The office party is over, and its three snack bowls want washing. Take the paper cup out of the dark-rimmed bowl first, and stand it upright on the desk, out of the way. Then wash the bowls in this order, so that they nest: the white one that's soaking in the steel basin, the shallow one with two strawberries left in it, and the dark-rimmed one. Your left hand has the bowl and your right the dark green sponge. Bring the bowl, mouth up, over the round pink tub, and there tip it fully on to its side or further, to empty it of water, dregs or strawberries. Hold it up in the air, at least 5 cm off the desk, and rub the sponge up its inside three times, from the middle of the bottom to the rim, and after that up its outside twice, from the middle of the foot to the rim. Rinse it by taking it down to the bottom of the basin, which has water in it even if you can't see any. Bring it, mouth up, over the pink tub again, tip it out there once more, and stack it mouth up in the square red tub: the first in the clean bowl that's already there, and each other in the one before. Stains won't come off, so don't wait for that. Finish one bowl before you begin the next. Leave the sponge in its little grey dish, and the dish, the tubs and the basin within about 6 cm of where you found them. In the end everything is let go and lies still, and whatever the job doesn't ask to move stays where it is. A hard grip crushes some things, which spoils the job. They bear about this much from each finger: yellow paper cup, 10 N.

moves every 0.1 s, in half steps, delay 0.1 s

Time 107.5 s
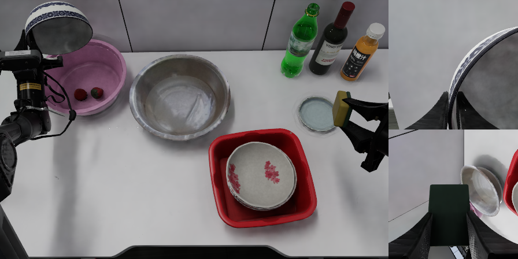C563 R564637325449543575492584446034 L398655391483479596596520521008

R414506555483460481490 L597512474480498475493
R387510569485456473490 L623520469474500469493
R376514577488456468490 L633524465470500467493
R370514583494462467490 L634528463470502464493
R370512587499468465490 L632530462469504462493
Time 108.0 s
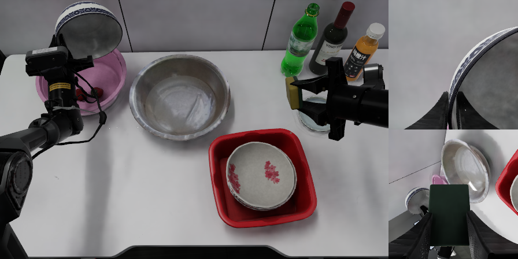C563 R543640337436559550522576439034 L420656386480495598598503520008

R371510590508478465490 L630534461470508460493
R371508590513482468490 L632534462470510460493
R376504589520490472490 L635532464470512460493
R379502588524494477490 L639528466470516460493
R406496569523498483490 L641522465469518457493
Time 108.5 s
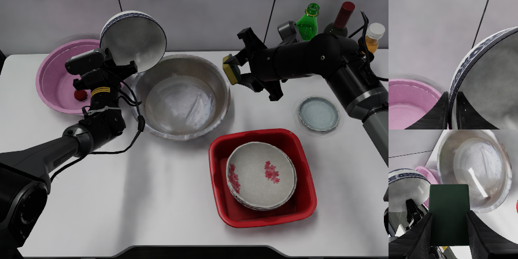C563 R515645355443571541549570448034 L448661379486519597595476518008

R432492551519500490490 L644520464470518455493
R466488531514502496490 L641520465472520456493
R485482519510504499490 L640518464473520459493
R495480513509504500490 L611516471478518469493
R497480510509502500490 L586514478484516479493
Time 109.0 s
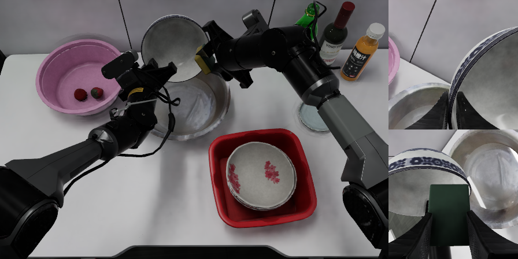C563 R504647362447572545555569453034 L475664372503537593584449518008

R496482507508502502490 L555516485489514491493
R496482507508502502490 L533514491494512499493
R497484505506502501490 L522512494496510502493
R498488503 L521510496496510502493
R499490502 L521510496496510502493
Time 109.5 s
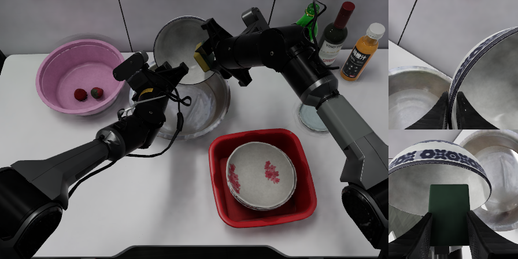C563 R504646363447571547554570454034 L481664371508541591580443519008

R500494500 L522510494498510503493
L517510494498510503493
L512506495498506503493
L506502497
hold
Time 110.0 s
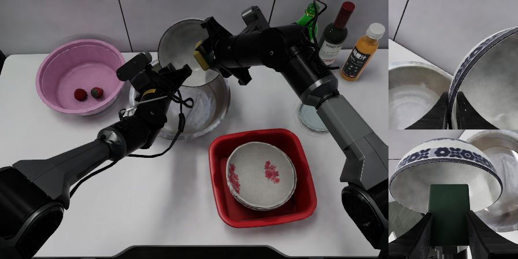C563 R504645363447570548554571455034 L483665370511542590581444516008

hold
hold
hold
hold
hold
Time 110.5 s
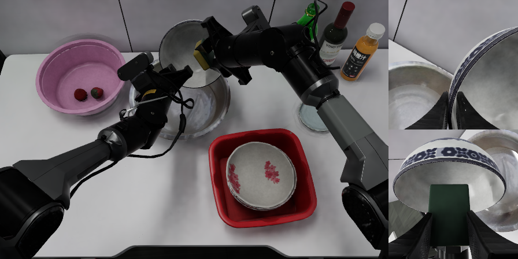C563 R504644363447570548554571455034 L483665370511542590582445516008

hold
R489516515
R477530528497500501490
R463556550
R455578564496500502490
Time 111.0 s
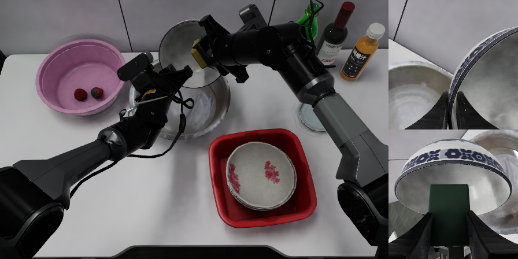C563 R502646366447570548554572455034 L483666370511543590582445516008

R463572557
R476556546
R495524529503504499490
R510504519507510495490
R529492518514522487490
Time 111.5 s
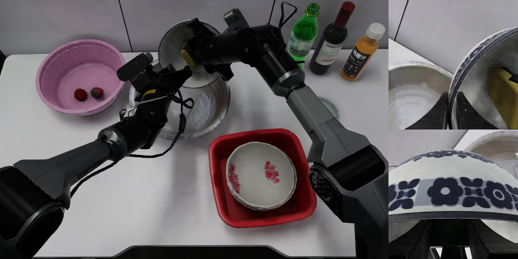C563 R497657374448571548553571454034 L483666370511543590582445516008

R546484524522530482490
R558472519523532483490
R565466516522528485490
R557462498514518487490
R546462480507510492490
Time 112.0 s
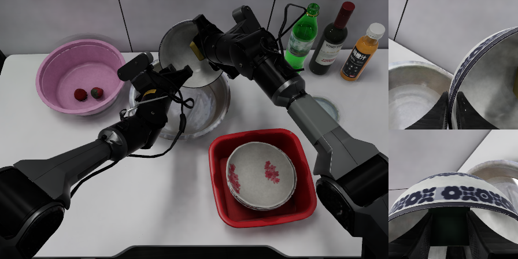C563 R504651376464568564553571454034 L483666370511543590582445516008

R536460465502506497490
R532458456 L495502502
R525460452 L494502503
R520466452 L492502502
R512480463 L495502502
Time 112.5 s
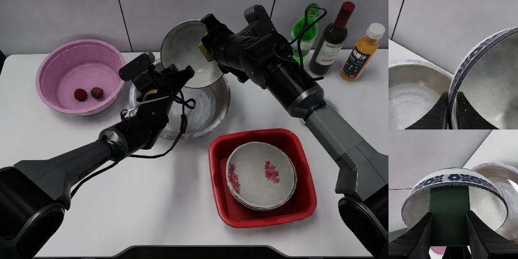C563 R508642367466567566553572455034 L484665370512542590582445515008

R505496475 L497502501
R480528486492496498490
R462554494487492499490
R451574518478480506490
R444586537472468514490
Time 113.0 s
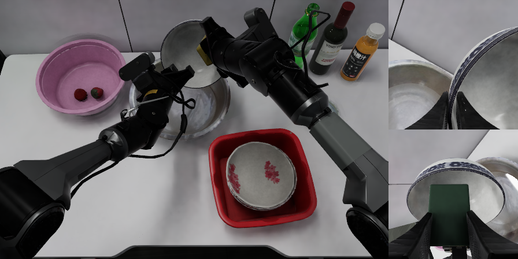C563 R505642364464567565553572454034 L484665370512542590582445515008

R451580550474466517490
R464572555479472516490
R477554545488482509490
R486540533494490503490
R506520522502502497490
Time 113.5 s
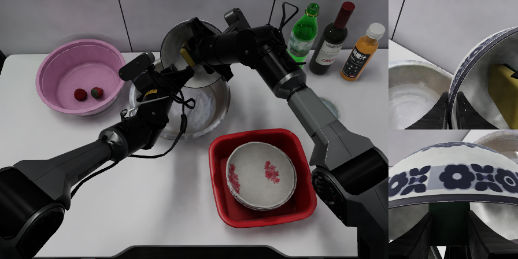C563 R496655374447570548553572454034 L484665370512542590582445516008

R521508516508512491490
R539498517513524485490
R553488521521532480490
R562474517522530482490
R564468509521526484490
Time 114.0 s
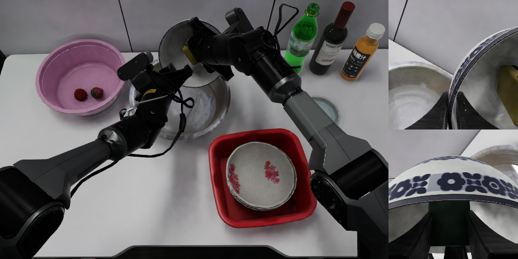C563 R500654375458569559553571454034 L483665370511542590582445516008

R555464492510516490490
R544462474506508494490
R533460461
R528458454
R521462455
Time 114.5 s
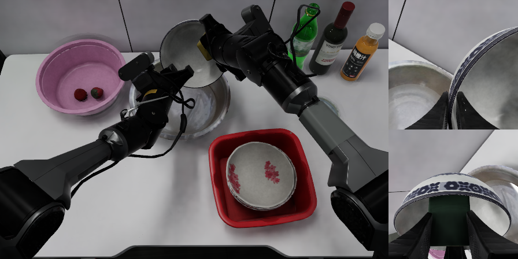C563 R507646371466567566553572455034 L484665370511542590582445516008

R518466455
R510484466
R498502476
R473538491487496499490
R457562503481490501490
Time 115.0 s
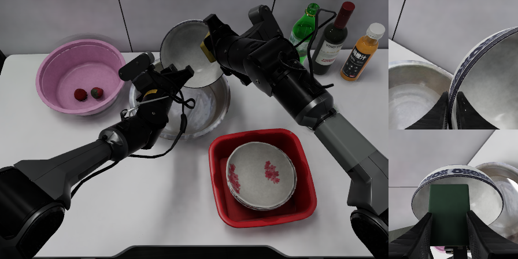C563 R508639364466565568552573456034 L484665370511542590582445516008

R451578525474476509490
R447586541471466516490
R459578553475468516490
R469568556483476513490
R482550540492486507490
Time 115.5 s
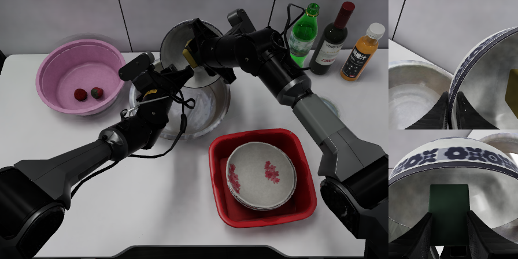C563 R498652371451570551553571454034 L484665370511542590582445516008

R491536527496492502490
R511514518503506495490
R527504517509516489490
R544492520516526484490
R556484523522532481490
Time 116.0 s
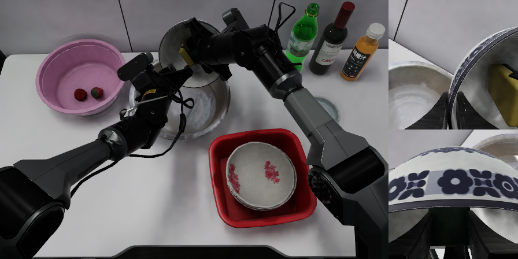C563 R497656374451570552553571454034 L483666370511543590582445516008

R563472515521528484490
R563466503517522487490
R552462486509514492490
R540460470503508495490
R532458460
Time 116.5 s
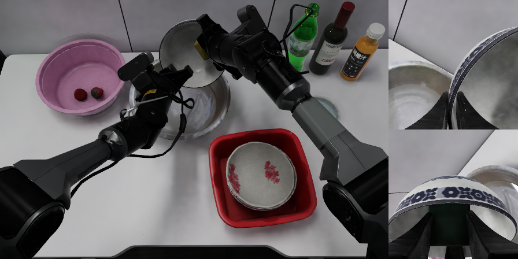C563 R506649374466567566553571454034 L484666370511543590582445516008

R528458454
R523466455
R519470458
R517484473
R514498487
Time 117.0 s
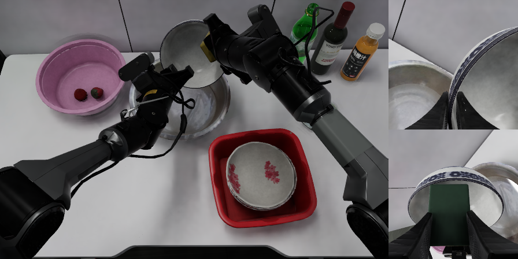C563 R509639365466566567552573455034 L484665370511543590582445516008

R507512492
R505516496496500495490
R505516496496500495490
R505514496
R504510498
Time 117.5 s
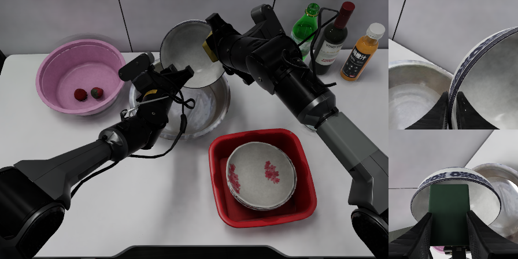C563 R510639364467566568552572455034 L484665370511543590582445516008

R503506499
R501504498
hold
hold
hold
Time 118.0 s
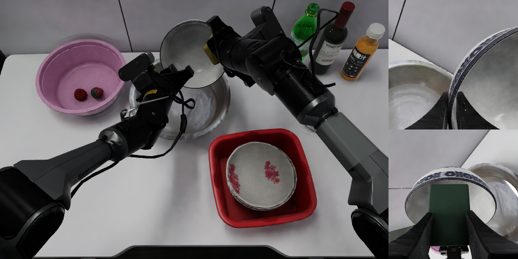C563 R510640364468567567553571454034 L484665370511543590582445516008

hold
R511490493496498502490 L499498497
R522480485493496505490 L501498494
R550464480489490515490 L499488486504502500493
R576452483488488525490 L494478478508504502493
R568462493496486532490 L488452452517512503493
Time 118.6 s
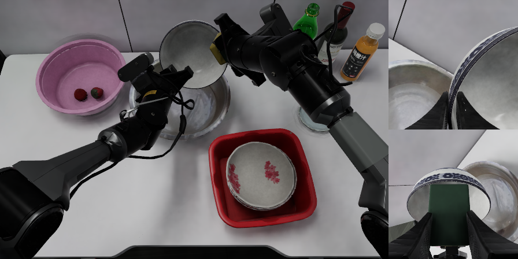C563 R515636361463568563552571453034 L483665369512542590582445515008

R548474500501486535490 L488430429525518505493
R518498501505486532490 L491420403531526502493
R498508499507486532490 L495418387534532501493
R480508466503486536490 L499432375533538498493
R471502433499484543490 L503444369531540497493
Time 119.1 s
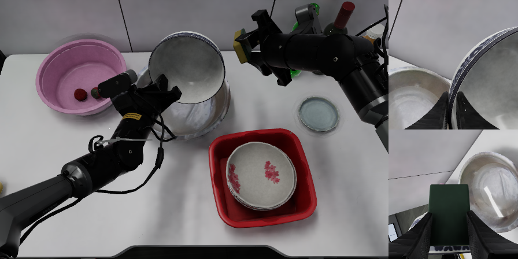C563 R522635359443559557541580457034 L480652352526527593583445493008

R463504408492488546490 L507464370525540496493
R454508398489490549490 L508476376521540496493
R447516419482488547490 L507486403516532495493
R439520440479480545490 L506490428512524495493
R439516470476472542490 L505492459509514496493
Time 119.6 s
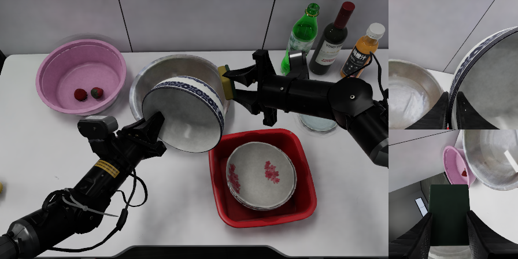C563 R514639341423544546520586452034 L481647327550516585577447464008

R439514486475464541490 L503490479507506495493
R445508483480470532490 L501490489506502494493
R458492476486480524490 L500490496506500494493
R471480474495490518490 L501490498505500496493
R476480473496496511490 L501490498505500496493
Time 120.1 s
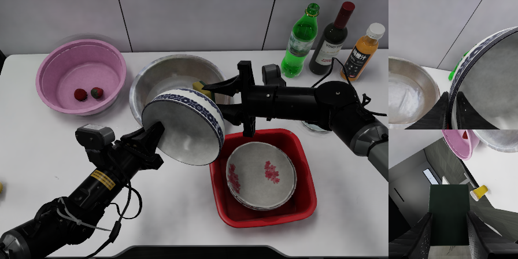C563 R503643336409531527512582443034 L481647323554514583575447460008

R483478486498498508490 L501490498505500496493
R487470499 L501492498
R481450512509496500490 L500494500
R477430521518492496490
R473426519539484488490
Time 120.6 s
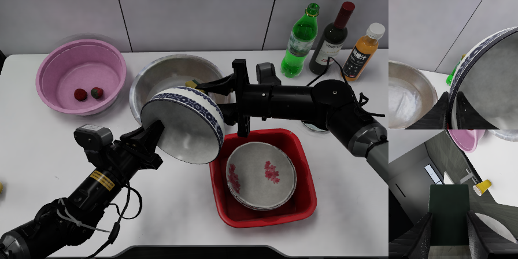C563 R500638335408530525512583446034 L481645323554510583573446459008

R471430511552478481490 L500508500
R469438498562472475490 L500508500
R467442488568470474490 L500506500
R462446474570468473490 L500506500
R458446460570468473490 L500504500
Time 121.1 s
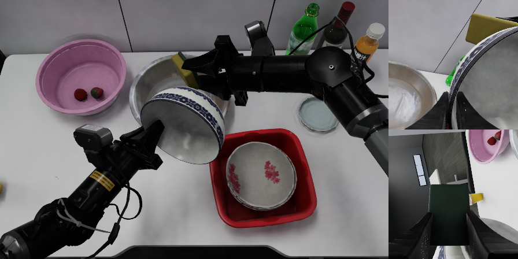C563 R496624338410535526532594486034 L481645323555510583573447458008

R452450443570466473490 L500504500
R452450431570466473490
R450450421559470476490
R449450416549474482490 L501496503
R459462438528482491490 L501494503
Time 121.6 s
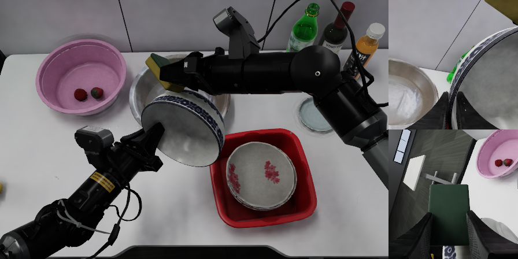C563 R488614329412541526548579537034 L481647323555512583574447458008

R472472461512490495490 L500492504
R491472511495498502490 L500490504
R506468547484504507490 L501492503
R528494580459514516490 L499494502
R546522602435524525490
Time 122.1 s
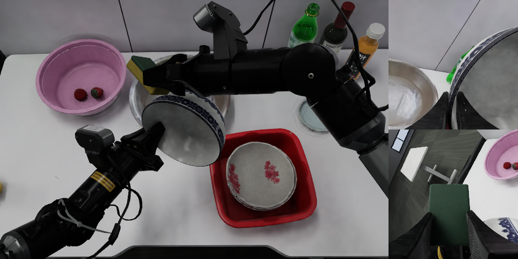C563 R484608326412541523548576544034 L481646323555511583574447458008

R553552597420528533490
R555568586415530537490
R553586557414530539490
R550598537412530538490
R543600513415530537490
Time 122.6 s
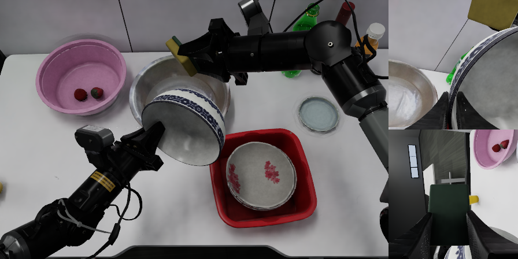C563 R496622342409536522534593488034 L481646323555511583574447458008

R539592497421532538490
R526574474445526529490
R516556456465518521490
R502522455486510513490
R490496460495506509490
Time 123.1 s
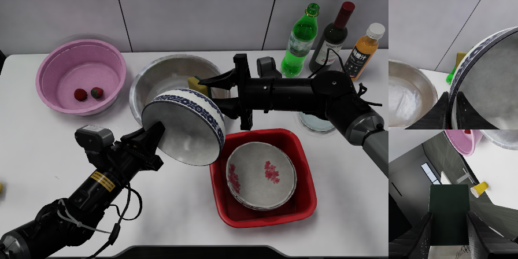C563 R502642337408531523513581444034 L481646323555511583574447458008

R487480479499504506490
R490476494
R487460511505500503490
R482440520509498500490
R477426521529488493490
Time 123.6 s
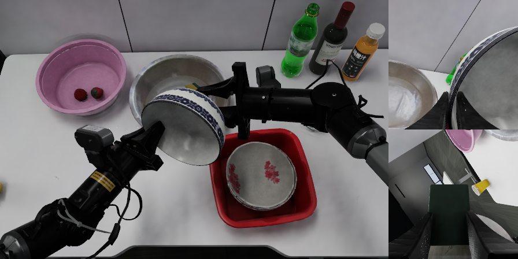C563 R500639334408530525512582444034 L481645323555511583574447458008

R472428517545482486490
R469434506557474480490
R468440496565470475490
R464444482569470472490
R460446468570468473490
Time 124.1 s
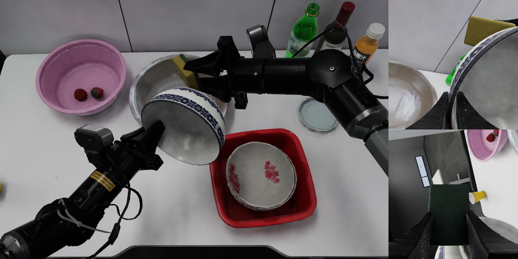C563 R496625338409534525529594480034 L481645323555510583573447458008

R456448452570468473490
R452448438570468473490
R450448426565468475490
R446448412559468476490
R455456422538476485490
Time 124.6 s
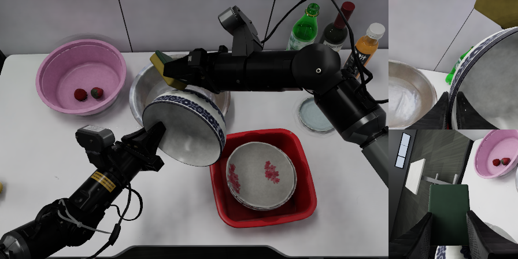C563 R489616331413540527548582532034 L482646323556511582574448457008

R465464441520484493490
R480480466506492497490 L499496502
R491490483 L499496502
R497492494 L499496502
R498490499
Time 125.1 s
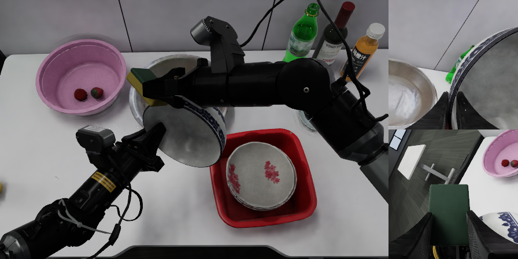C563 R483612322413543524549573548034 L482646322556512582574447458008

R498488499
R498488499
R500490500
R500496500
hold
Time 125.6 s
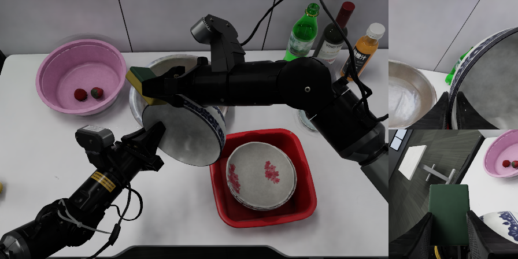C563 R483611322413542524548573548034 L481646323555511583573447458008

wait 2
R499486506 L499510506493498501493
R496474511 L500518512486498501493
R501466526 L498538529467494502493
R505468540497504498490 L498556545450492504493
R534500549491514492490 L496568553438488504493
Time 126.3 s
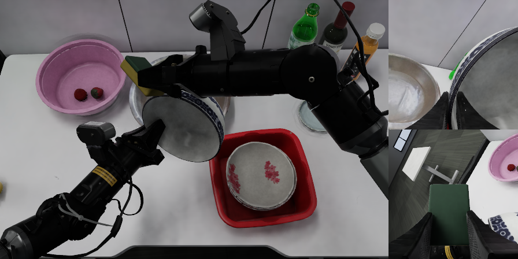C563 R482604323411540523546574549034 L481649326553519583575443466008

R559532554488526489490 L494574552433486506493
R586566555485534487490 L495572550432486507493
R603584554485540487490 L496568548432484507493
R612588554488542489490 L494564547432480507493
R614588555491544488490 L491560548433478508493
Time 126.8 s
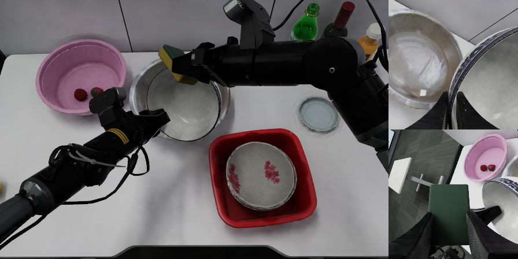C563 R497613332420549535559574532034 L480662338543557571578437504008

R614586555493544487490 L488558550434476511493
R615586553495544488490 L489554551434476511493
R616586552495542488490 L492550551436474512493
R616586552495542488490 L491546552438472516493
R617586550495540488490 L491550545445472517493
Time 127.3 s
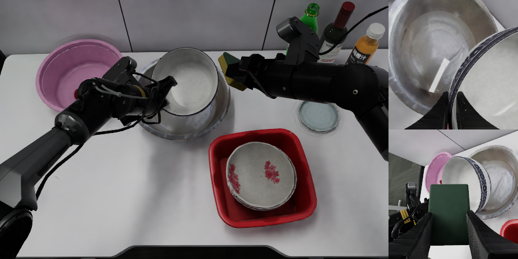C563 R520630341438558552571570508034 L480672351528585545576452544008

R618586548495540488490 L489554540451474518493
R618584548495540488490 L487578523460482519493
R619584546496540486490 L486600508465490517493
R619586546496538486490 L485614494472498517493
R620592547494536485490 L487616486476502514493
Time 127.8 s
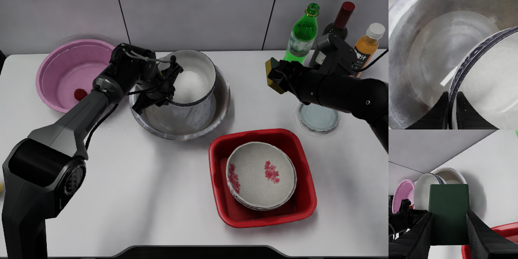C563 R543646350458565564575564485034 L480687361514596523570474566008

R619596546492534486490 L489588487485504510493
R620596545492534486490 L492560491492504507493
R613596541495528481490 L492532491495504504493
R606594537497524477490 L491514488495504504493
R584594527499506465490 L490508485494504506493
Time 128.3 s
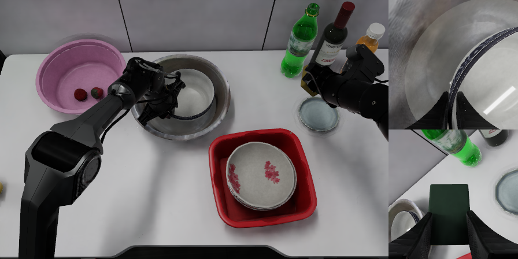C563 R566663359480570568575556465034 L480703360511598517570481568008

R565592519501494454490 L488504484494506506493
R547590510504478445490 L490486485497506505493
R539590508504468440490 L491468483498504503493
R532592509506460441490 L491424483504504500493
R528592507505456443490 L491382483508504498493
